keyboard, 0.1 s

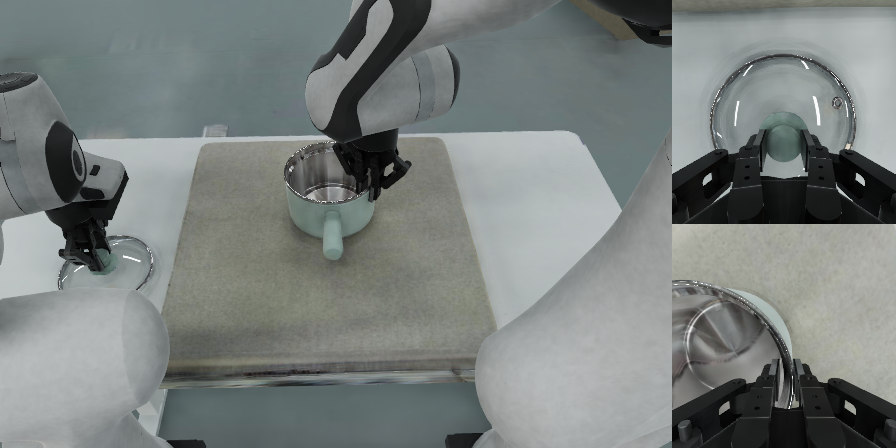R 50 587 620, -2 100 1, 87 2 -49, 12. L -406 663 545, -1 100 -1, 0 -1 -100, 30. Camera 722, -1 74 68, 100 1 0

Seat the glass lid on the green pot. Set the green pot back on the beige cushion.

R> x12 L> d1 r13 w1 x30
